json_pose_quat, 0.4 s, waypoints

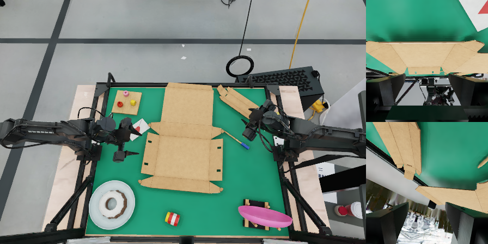R 140 -273 128, 64 51 -57, -75 57 -33, 53. L 3 215 119, -4 -78 -63, 100 -7 1, 80. Camera -284 9 1012, 40 1 -91, 1 -100 -1
{"right": {"position": [0.140, -0.273, 0.128], "rotation": [0.458, -0.458, 0.759, 0.058], "gripper": 0.053}, "left": {"position": [0.003, 0.215, 0.119], "rotation": [0.299, 0.661, 0.614, -0.312], "gripper": 0.080}}

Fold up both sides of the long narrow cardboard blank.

{"right": {"position": [0.154, -0.277, 0.109], "rotation": [0.412, -0.458, 0.788, 0.003], "gripper": 0.046}, "left": {"position": [-0.007, 0.213, 0.101], "rotation": [0.259, 0.684, 0.621, -0.281]}}
